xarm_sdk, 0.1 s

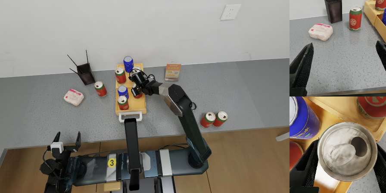R 430 -27 113, 55 29 -79, 48 -88 1, 64. L 128 323 204, 100 -5 -8, -5 -100 -6, 89. Camera -142 -49 978, 51 -2 -86, -8 -100 -2
right.set_servo_cartesian([430.1, -27.5, 112.6, 179.1, -38.0, 29.2])
right.set_gripper_position(614)
left.set_servo_cartesian([128.2, 323.4, 204.4, -140.4, -84.2, -42.6])
left.set_gripper_position(850)

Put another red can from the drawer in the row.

right.set_servo_cartesian([432.7, -24.8, 164.0, 179.8, -40.2, 28.8])
right.set_gripper_position(224)
